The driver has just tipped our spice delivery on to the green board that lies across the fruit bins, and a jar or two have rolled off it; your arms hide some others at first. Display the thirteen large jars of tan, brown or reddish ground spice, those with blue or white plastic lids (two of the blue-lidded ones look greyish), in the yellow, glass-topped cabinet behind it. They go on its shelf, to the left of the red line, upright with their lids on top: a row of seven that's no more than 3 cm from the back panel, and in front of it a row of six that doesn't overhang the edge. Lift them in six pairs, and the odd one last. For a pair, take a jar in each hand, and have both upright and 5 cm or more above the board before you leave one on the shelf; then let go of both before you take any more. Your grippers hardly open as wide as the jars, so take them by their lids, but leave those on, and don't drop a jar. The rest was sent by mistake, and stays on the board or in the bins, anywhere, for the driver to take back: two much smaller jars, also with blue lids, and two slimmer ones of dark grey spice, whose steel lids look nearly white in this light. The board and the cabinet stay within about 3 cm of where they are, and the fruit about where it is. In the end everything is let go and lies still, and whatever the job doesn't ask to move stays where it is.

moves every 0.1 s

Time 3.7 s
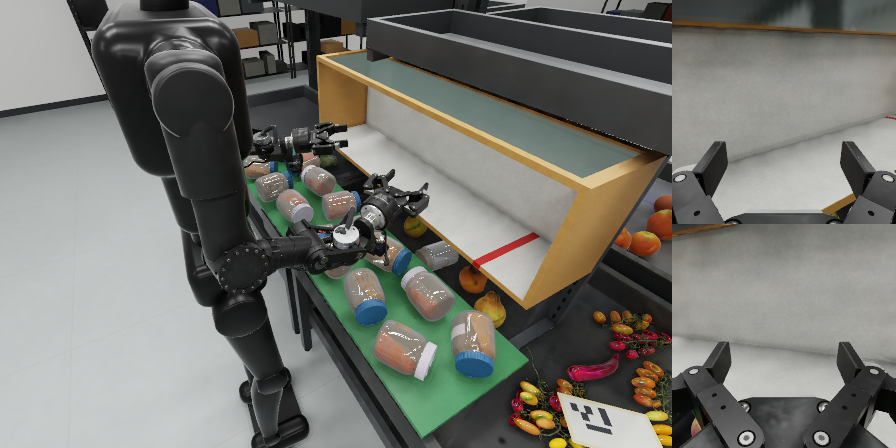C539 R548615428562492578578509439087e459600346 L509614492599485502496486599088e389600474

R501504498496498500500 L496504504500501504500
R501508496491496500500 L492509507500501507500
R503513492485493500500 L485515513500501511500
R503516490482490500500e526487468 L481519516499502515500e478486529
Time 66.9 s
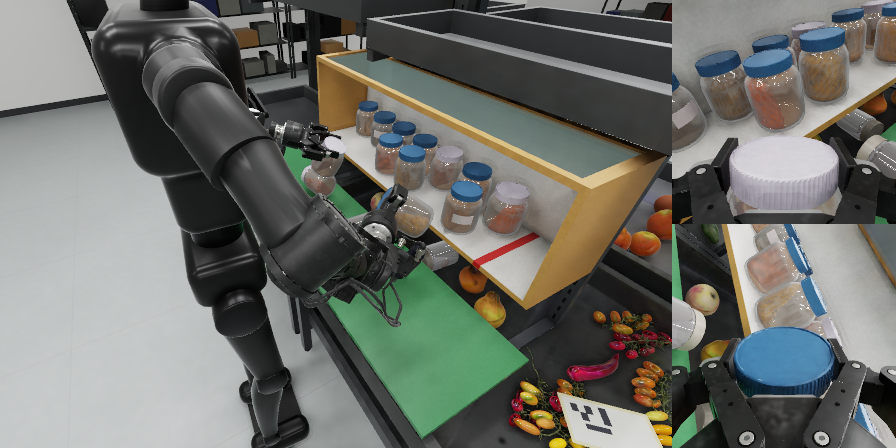C539 R535617416532510594554417490071e494568318 L502620486597523501504476597072e405569523

R512489517518519518490 L510487520495488487490e476531481
R513488517519519519490e478531509 L510487520495488487490
R514488517519518519490e474534511 L511489520495489487490
R516489515519519519490 L512488520495489487490
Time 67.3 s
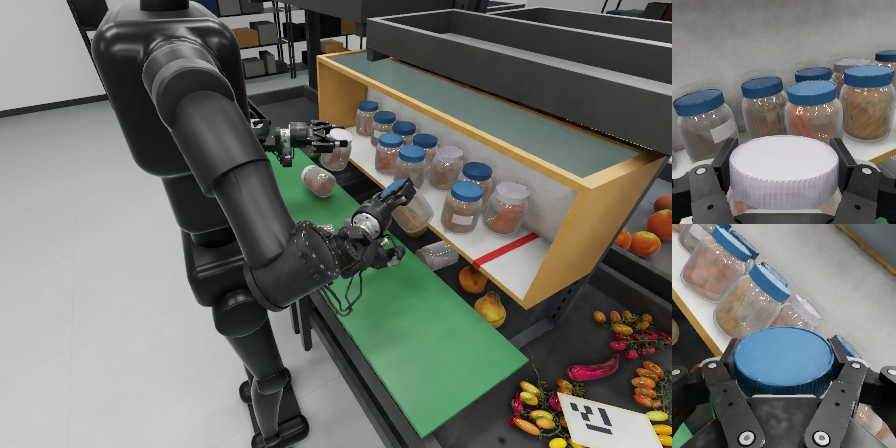C539 R541614421556499583566440455071e486580322 L507615494599505516485482597072e400580515

R517489516519518519490 L511488518496490488490e494525476
R517489517519517519490 L510489517497490489490e496523476
R519489516519517519490e473531530 L509491514497491491490
R520489516519518519490e468532535 L508492513497493492490
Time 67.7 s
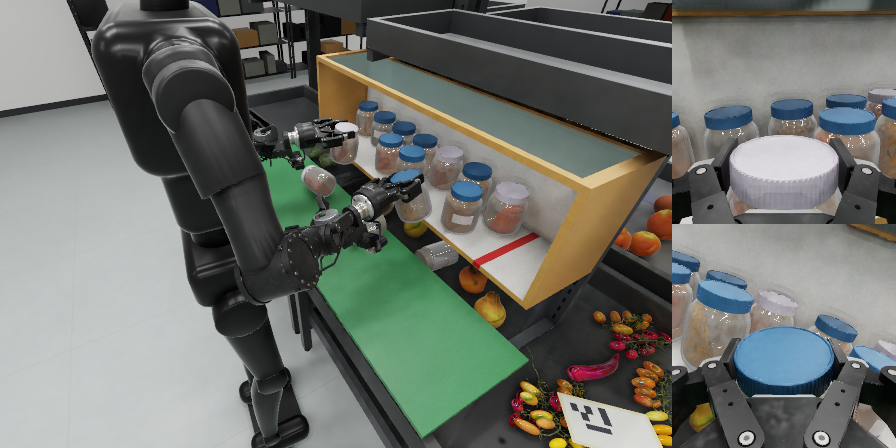C539 R549612427576500565563473427071e479591332 L511612501595492529470489595072e399588506

R520491512517517518490 L507492511498494492490
R516492512515514515490 L507492510499494493490e499516478
R512492510512510511490e485513529 L505494507498496495490e496515478
R509492509509507508490e485510525 L503496506498497496490
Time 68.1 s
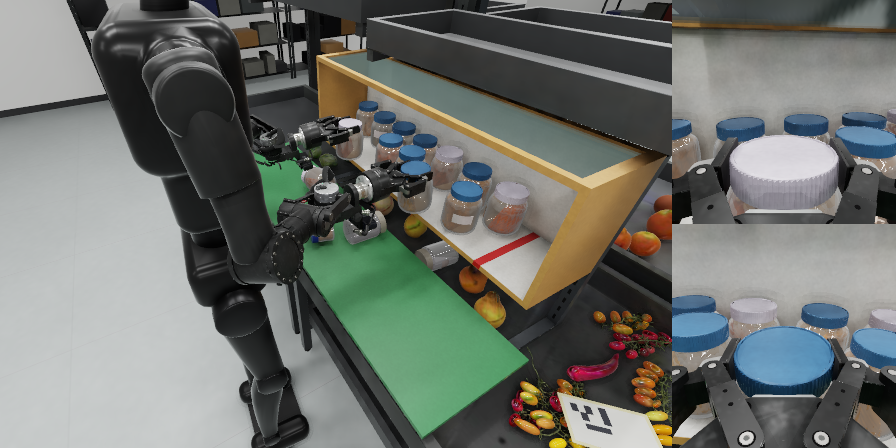C539 R554611431586506551551499414071e472598344 L513610504592485536463493593072e400593500

R504497503505504504490 L501497503499498497490
R500497502 L501497500
L501496500
R500498501 L500496500
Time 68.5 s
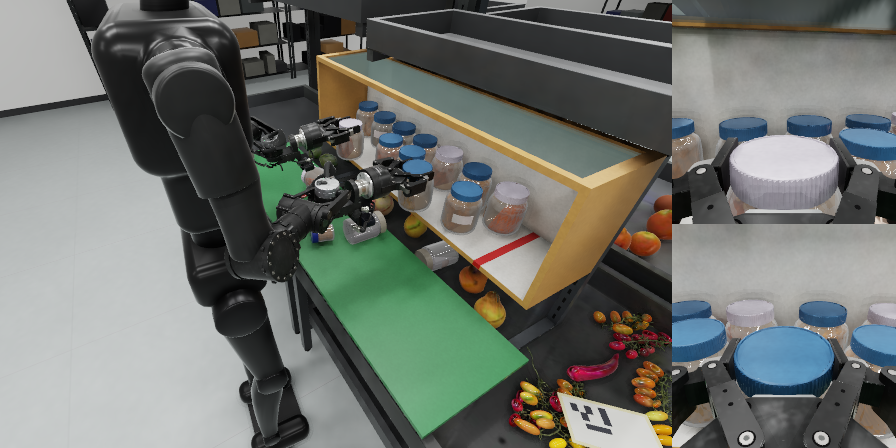C539 R555611431587507549549503413071e471599347 L514610505592485537462494592072e400594499

R500498501 L500496500
R499498501 L500496500
R499498501 L500497500
L500498500
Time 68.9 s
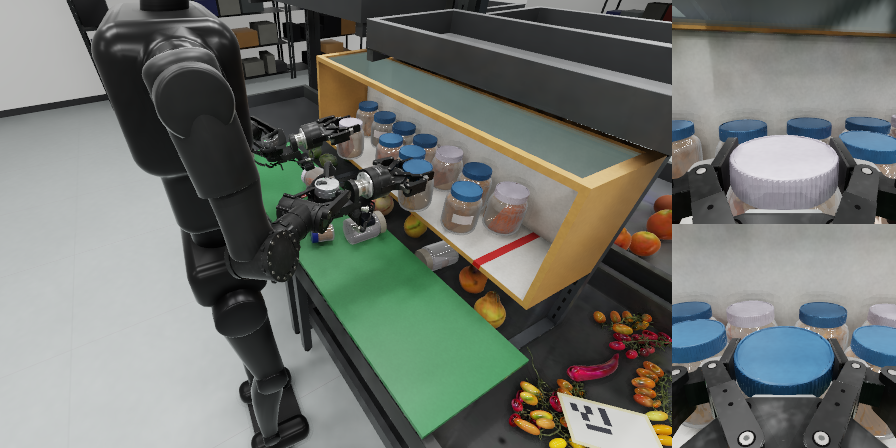C539 R555611431587506549549503413071e471599347 L514609505592484537462495592072e401594499

hold
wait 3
R509503504499500502490 L510504504501500499490
R518505509498500503490 L520508508501500498490
R526505512498500503490 L529508510501500498490
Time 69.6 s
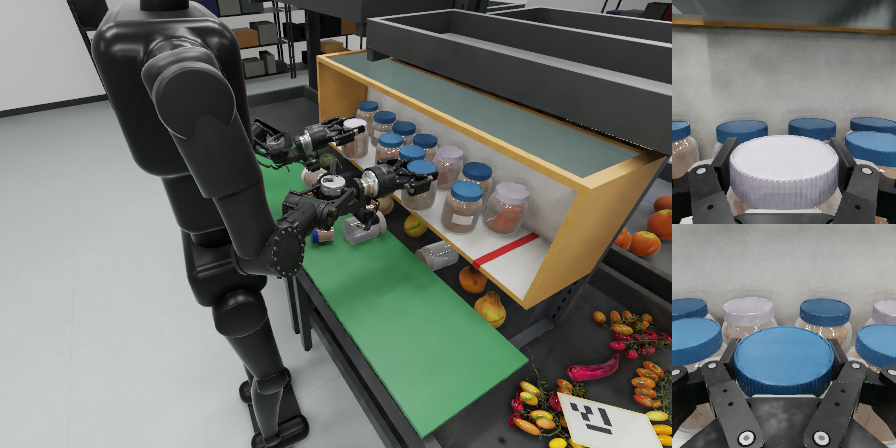C539 R559612433587510549549503413071e473598350 L519611507591482537462495592072e405595497

R529505515498500503490 L533507511501500497490e529509481
R525505513 L528506509e525508480
R519504511 L521509508
R512507506 L513509504
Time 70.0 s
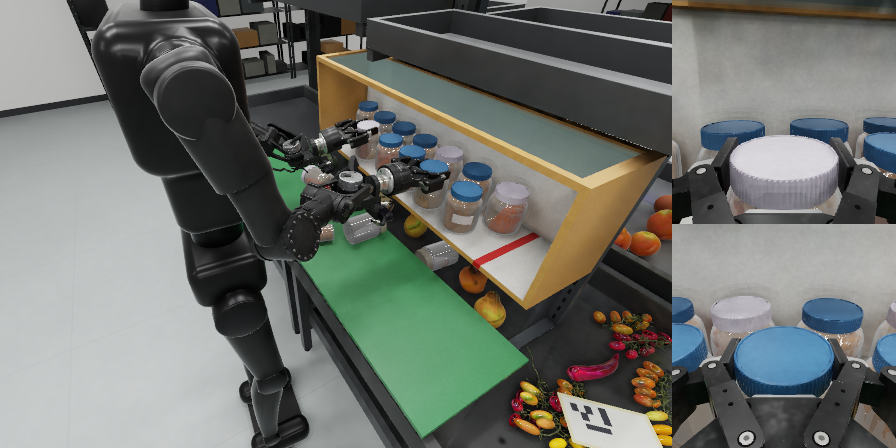C539 R567615438586512549549503413071e479597356 L528614511591479537461495592072e415597492

R508507503 L509507501
R504504501 L504505500
R502501501 L502505499
L500504499
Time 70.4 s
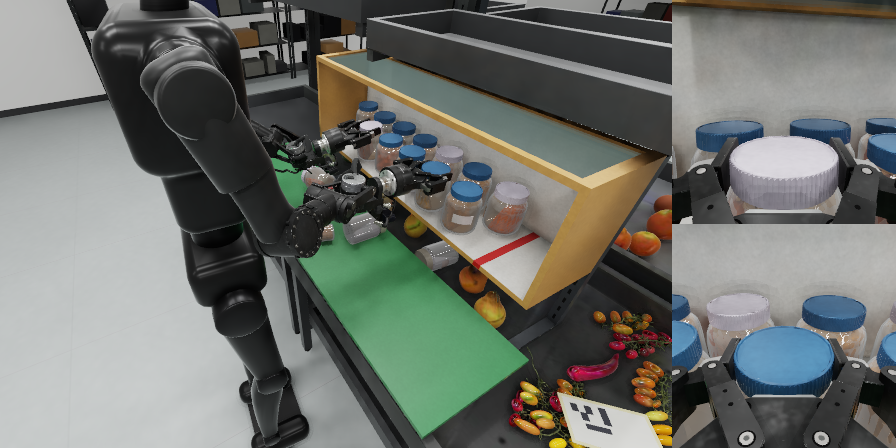C539 R568616439587512549549503413071e480597358 L530614511590478537461495592072e417596491

L500504499
L500504499
L500504499
L500504499
L500504499
R500501500500500500517 L500504499500500501516
R500503500500500500517 L499504499500500501516
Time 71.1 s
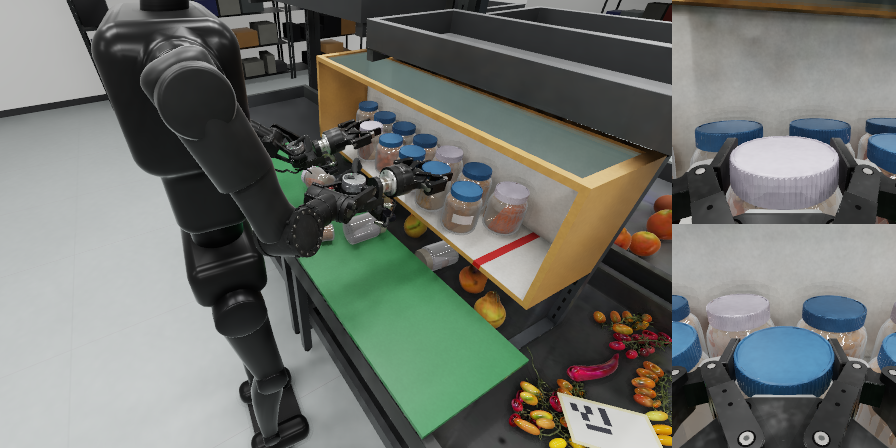C539 R568616439587512549549503413077e480597358 L530615511591479537461495592078e417596491

R497500498500500500515 L489501495500500501514
R494498496 L479495492
R491498493 L469496491501501502500
R488500492e497501486 L463498490502502503500
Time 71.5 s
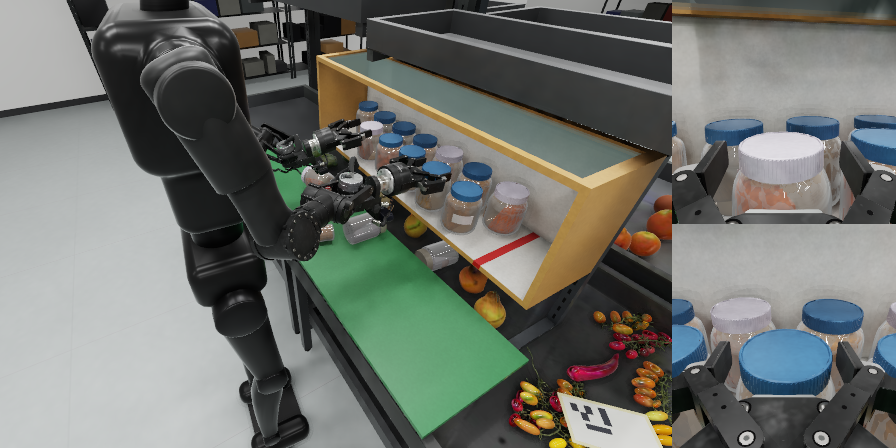C539 R567615438587511549549504413086e479597356 L523614508591480536462494592086e409597493

R486501491e496501486 L461508494507507510500e451493511
R485501491 L463516498511511517500e450484520
R483501489 L462522507514512522500
R481501488 L463524506516515523500
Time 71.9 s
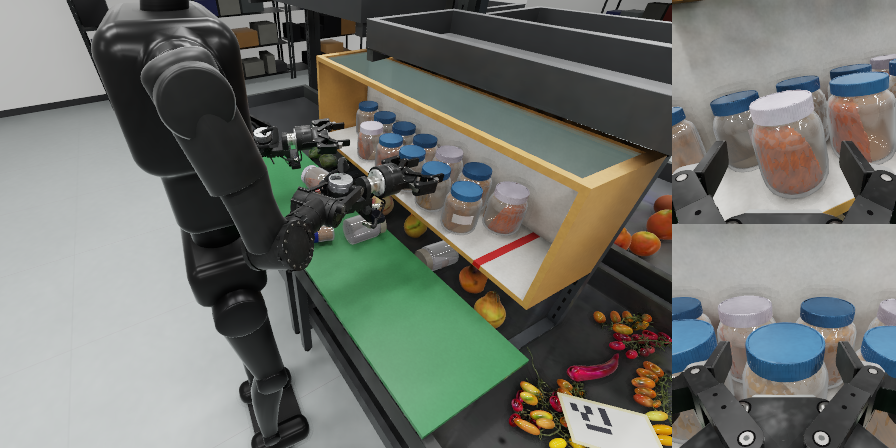C539 R560613434587511549549503413086e476597350 L507620507598500518483471594086e390589502

R480501486499498501500 L464527507516515524500
R479501485499496501500 L465528508516515525500
R478501484499496500500e480500477 L465527509515515525500
R476502484499496500500e476500479 L465527511515514525500
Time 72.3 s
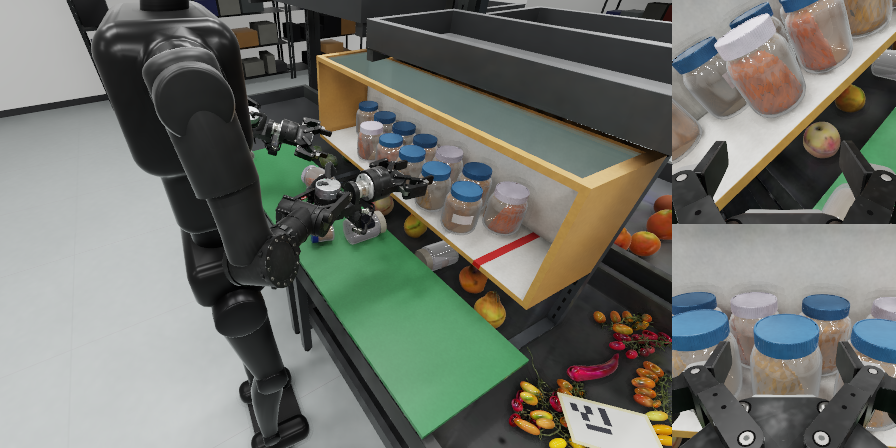C539 R552612429584510553553503415086e470598342 L492632510594535500518452586086e382573515

R478502484 L466528511515514525500
R480502485 L467527511516514524500
R481502488500502501500 L467526512516514524500
R482503490e475502497 L468525511514514523500
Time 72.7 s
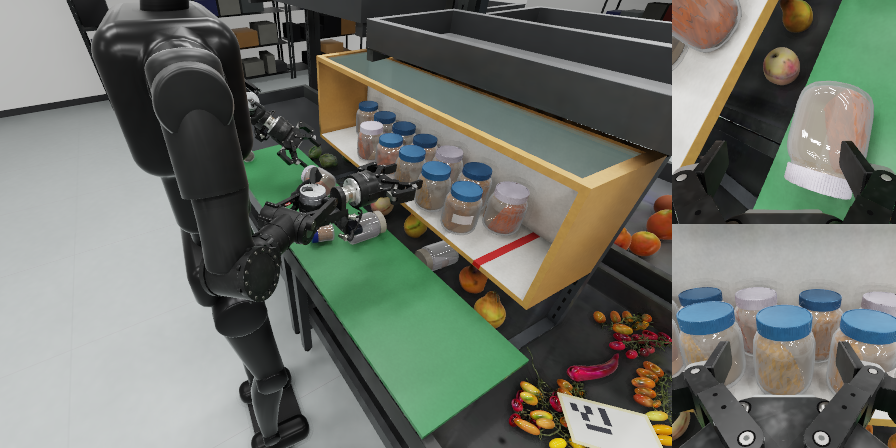C539 R545611424584510553553503415086e463597337 L478644514574567494553449568086e383562522

R484502494499503501500e475503502 L473521511512512520500
R488503494499504502500 L477518510511509517500
R490502496500503501500 L485513508509507512500
R491502497 L490509504506505508500
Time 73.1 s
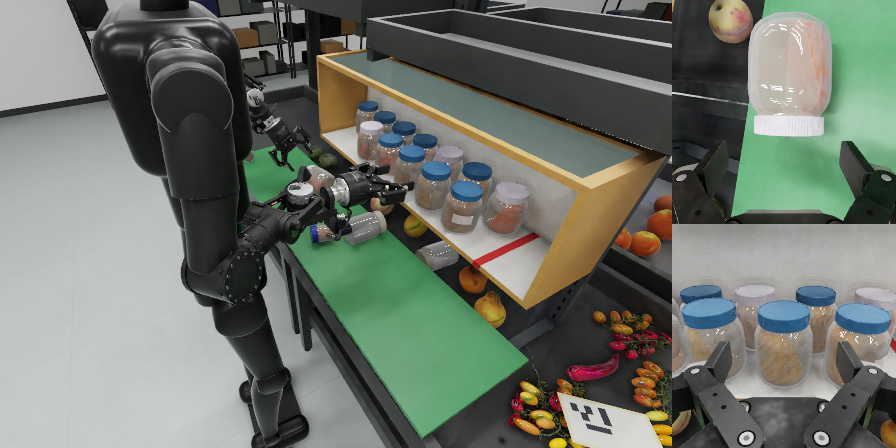C539 R541611422586511550550503413086e457598337 L469651517556583496571455553086e386558524

R494502498e487501503 L496504503503503504500
R497502499e490501504
R499503498
R499503499
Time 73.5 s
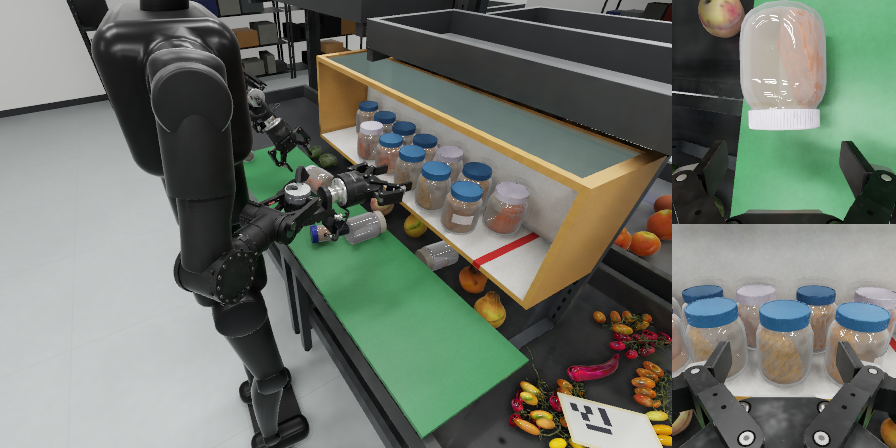C539 R540611422586511549549503413086e454598338 L468651518554584496573455551086e387558525

R499502499
R499502499
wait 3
L504507500
L508514500
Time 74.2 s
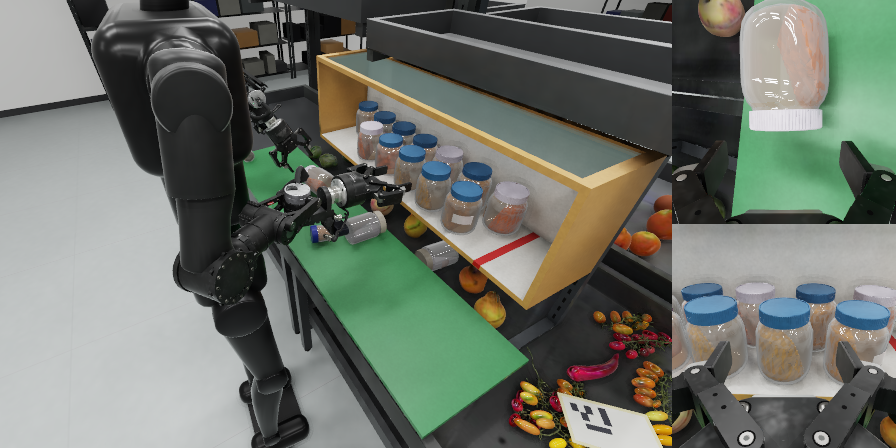C539 R539611422586511549549503413086e454598338 L470653518554584496573455551086e388560524

L511518499499501500500
L512519499
L512519499
L511518497
